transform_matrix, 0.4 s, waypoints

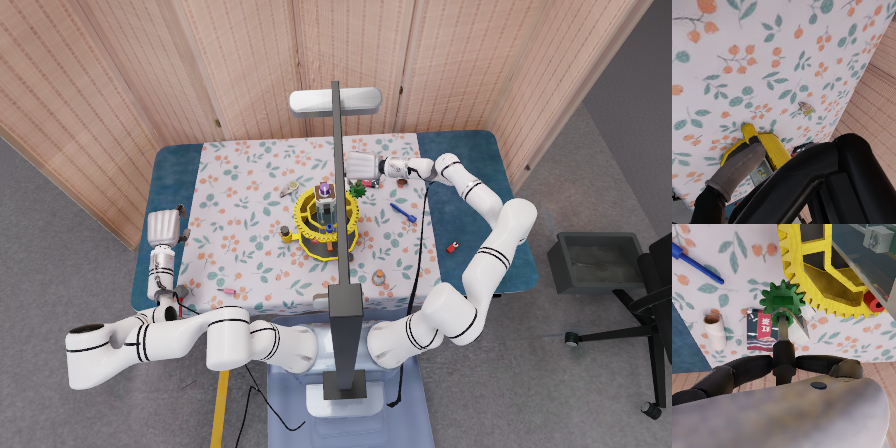R 516 -86 272, 35 0 -94, 7 100 2, 19, tips -7 99 117, -21 115 147, -26 82 95, -39 82 75, -57 86 66. L 382 439 259, 50 -44 -75, 86 10 51, 31, tips 16 93 117, 38 127 140, 39 81 90, 54 82 79, 65 87 60. Camera -183 14 1245, 48 -2 -88, -6 -100 -2
right matrix: -0.934 0.072 0.350 0.516 0.076 0.997 -0.002 -0.086 -0.349 0.025 -0.937 0.272; gripper: 0.019; thumb: -0.007 0.099 0.117; index: -0.021 0.115 0.147; middle: -0.026 0.082 0.095; ring: -0.039 0.082 0.075; little: -0.057 0.086 0.066
left matrix: 0.144 0.857 0.495 0.382 0.892 0.104 -0.439 0.439 -0.428 0.505 -0.750 0.259; gripper: 0.031; thumb: 0.016 0.093 0.117; index: 0.038 0.127 0.140; middle: 0.039 0.081 0.090; ring: 0.054 0.082 0.079; little: 0.065 0.087 0.060

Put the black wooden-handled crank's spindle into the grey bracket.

right matrix: -0.934 0.073 0.349 0.516 0.077 0.997 -0.002 -0.087 -0.348 0.025 -0.937 0.263; gripper: 0.010
left matrix: 0.144 0.857 0.494 0.382 0.892 0.103 -0.439 0.439 -0.427 0.505 -0.750 0.259; gripper: 0.036; thumb: 0.016 0.093 0.116; index: 0.038 0.125 0.140
